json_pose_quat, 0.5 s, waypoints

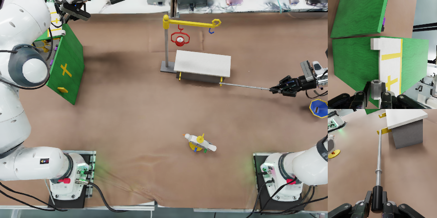R 387 -535 89, -4 83 -55, 94 -15 -30, 19. L 702 546 279, -11 70 -70, -13 69 71, 18. Camera -38 26 1051, 32 2 -95, 0 -100 -2
{"right": {"position": [0.387, -0.535, 0.089], "rotation": [0.397, -0.712, -0.518, -0.259], "gripper": 0.019}, "left": {"position": [0.702, 0.546, 0.279], "rotation": [0.026, 0.080, -0.920, -0.384], "gripper": 0.018}}

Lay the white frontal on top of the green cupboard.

{"right": {"position": [0.387, -0.535, 0.088], "rotation": [0.397, -0.713, -0.517, -0.260], "gripper": 0.000}, "left": {"rotation": [0.027, 0.083, -0.920, -0.383], "gripper": 0.034}}
